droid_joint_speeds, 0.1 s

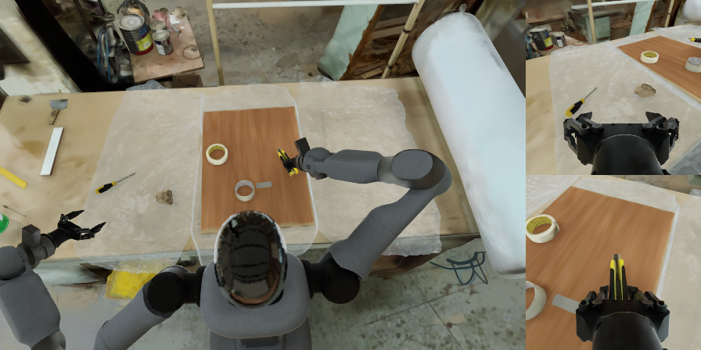R joints -111 -54 56 114 135 -14 18, 536 -163 102, 53 22 -82, 40 -92 0, 37. L joints 134 -40 -113 -93 -39 23 76, 305 577 172, 71 -40 -57, -50 -86 -2, 102. Camera -144 -11 1209, 49 -3 -87, -6 -100 0

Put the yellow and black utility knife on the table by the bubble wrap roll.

[-0.01, 0.02, -0.02, -0.10, -0.04, -0.08, -0.09, 1.00, 0.00, 0.00, 0.00, 0.00, 0.00, 0.00, 0.00, 0.00]
